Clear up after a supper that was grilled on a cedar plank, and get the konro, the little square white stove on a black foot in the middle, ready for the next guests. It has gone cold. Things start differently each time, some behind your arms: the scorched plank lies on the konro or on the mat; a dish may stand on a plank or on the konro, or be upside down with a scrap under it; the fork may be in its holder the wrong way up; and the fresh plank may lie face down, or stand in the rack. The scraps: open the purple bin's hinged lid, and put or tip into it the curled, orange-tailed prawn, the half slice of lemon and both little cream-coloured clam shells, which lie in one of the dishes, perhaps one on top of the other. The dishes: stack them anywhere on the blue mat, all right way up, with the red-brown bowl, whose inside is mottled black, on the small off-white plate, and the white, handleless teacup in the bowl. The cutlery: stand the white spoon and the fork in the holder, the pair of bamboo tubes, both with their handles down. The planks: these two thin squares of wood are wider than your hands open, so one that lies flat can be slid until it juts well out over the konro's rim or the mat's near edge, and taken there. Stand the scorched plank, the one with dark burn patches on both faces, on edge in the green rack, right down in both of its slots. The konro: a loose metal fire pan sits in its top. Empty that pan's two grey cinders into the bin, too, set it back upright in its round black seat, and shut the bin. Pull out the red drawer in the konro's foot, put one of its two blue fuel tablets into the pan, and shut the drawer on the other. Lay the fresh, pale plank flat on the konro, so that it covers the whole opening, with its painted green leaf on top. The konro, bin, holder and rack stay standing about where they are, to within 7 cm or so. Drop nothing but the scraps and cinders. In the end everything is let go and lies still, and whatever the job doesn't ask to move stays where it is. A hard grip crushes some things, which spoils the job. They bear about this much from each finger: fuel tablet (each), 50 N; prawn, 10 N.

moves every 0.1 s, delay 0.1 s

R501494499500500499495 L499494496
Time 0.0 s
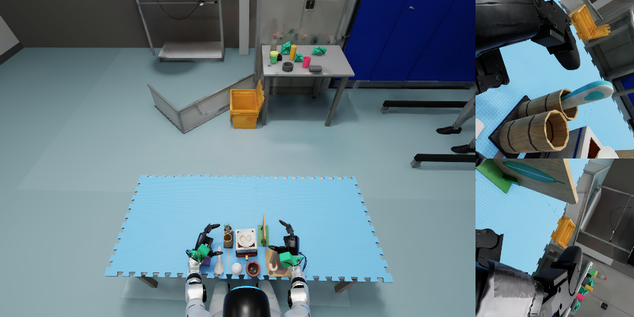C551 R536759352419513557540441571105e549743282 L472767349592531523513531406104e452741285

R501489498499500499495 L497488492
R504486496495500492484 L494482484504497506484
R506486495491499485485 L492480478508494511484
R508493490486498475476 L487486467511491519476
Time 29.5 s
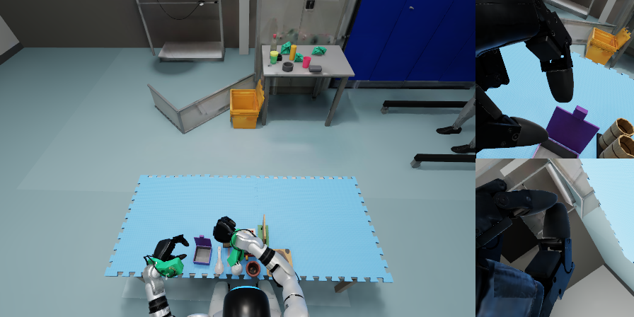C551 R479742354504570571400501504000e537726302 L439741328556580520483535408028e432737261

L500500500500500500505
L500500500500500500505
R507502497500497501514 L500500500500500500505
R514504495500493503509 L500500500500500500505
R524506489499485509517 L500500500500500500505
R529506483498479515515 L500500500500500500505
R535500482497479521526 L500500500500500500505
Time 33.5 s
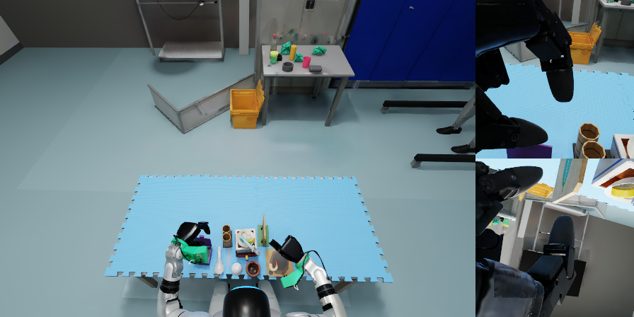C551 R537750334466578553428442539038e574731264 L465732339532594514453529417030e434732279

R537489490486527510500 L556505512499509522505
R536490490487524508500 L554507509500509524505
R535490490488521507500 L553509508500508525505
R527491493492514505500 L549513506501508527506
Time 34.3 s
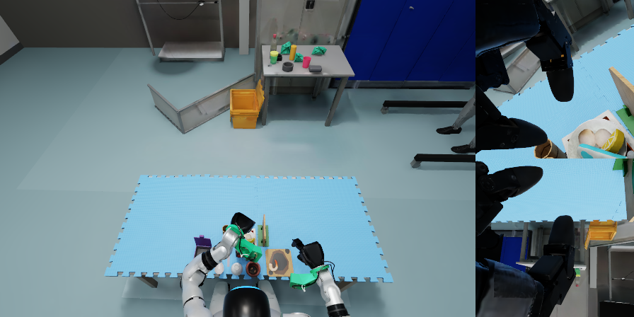C551 R555747329474585546458447574038e576728251 L503738342478597514424492435031e456723302

L531525492505510531505
L523529490507511531505
R501500499 L517531488507512532505
L507529490507511529505
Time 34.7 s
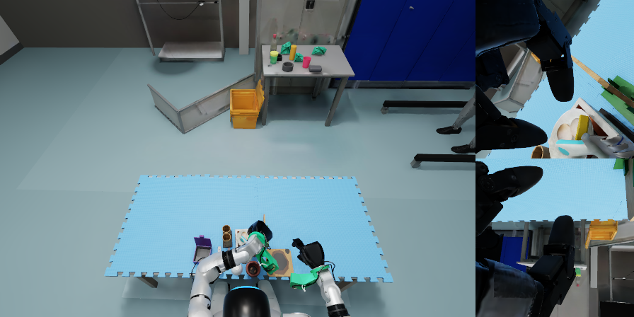C551 R555746329475585546458448574038e576728251 L512749336448583522422466447031e468721304

L502525492507511527505
L496516498507508520505
L496510501506506515505
L498502503505503508505
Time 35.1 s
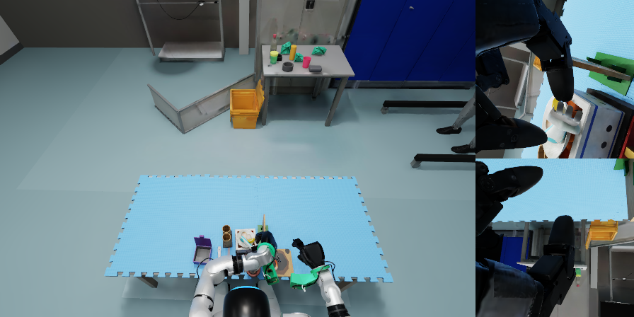C551 R555746328475585546458448574038e576728251 L511757334432566532428448454031e473722303

L501498503504502504505
L503496503504501501505
L503495503503501500505
L503495503503501500505
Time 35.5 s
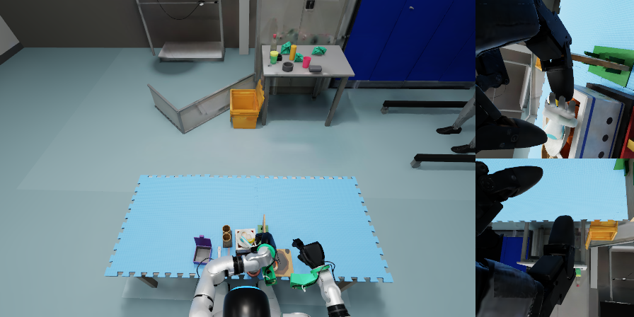C551 R555746328475585546458448574038e576728251 L511758334431564533429446454031e473722303

L504495502503501500505
L503495502503500500505
L502497502502500500505
L501498502501500500505
L500499501501500500505
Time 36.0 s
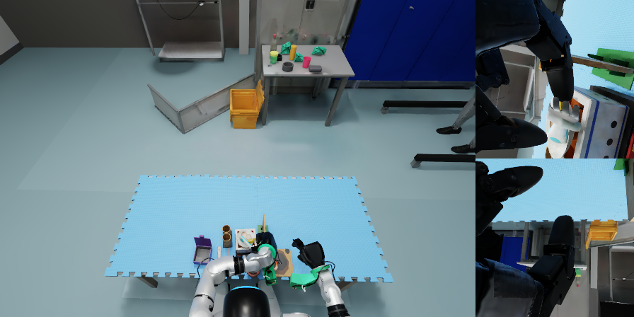C551 R555746328475585546458448574038e576728251 L511757334430563535429447453031e474722303

L500499500500500500505
L501500500500500500505
L501500500500500500505
L500500500500500500505
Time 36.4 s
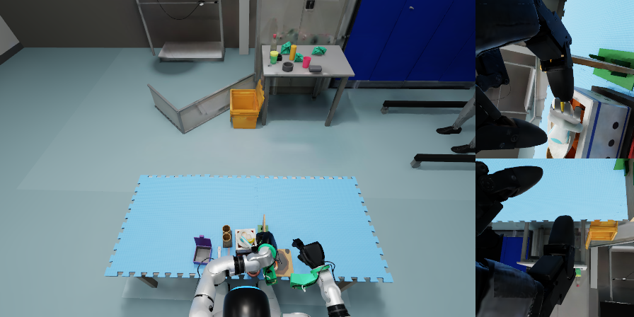C551 R555746328475585546458448574038e576728251 L512757335430563535429447453031e474722303

L499500500500500500505
L500500500500500500505
L496504502500500500505
L492508504500500500505
L490511505500500500505
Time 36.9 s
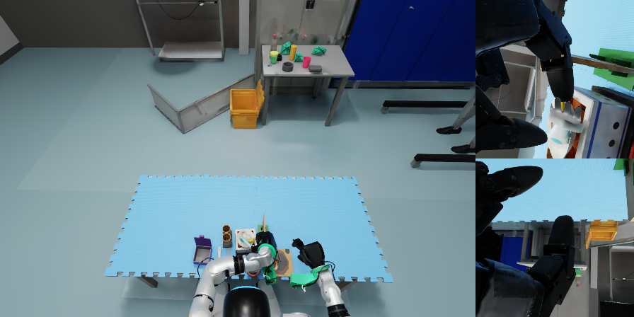C551 R555746328475585546458448574038e576728251 L510757335430563535429448453031e473723303

L489512504499501500505
L491511503499501500505
L493509502499501500505
L497506501500501501505
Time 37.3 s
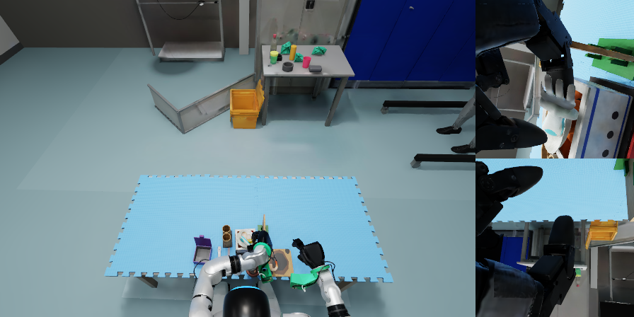C551 R555746328475585546458448574038e576728251 L507760337431564535429448453031e470724303

L498504500500501501505
L498504499500500501467
L499503499499500501467
L499503499499500501480
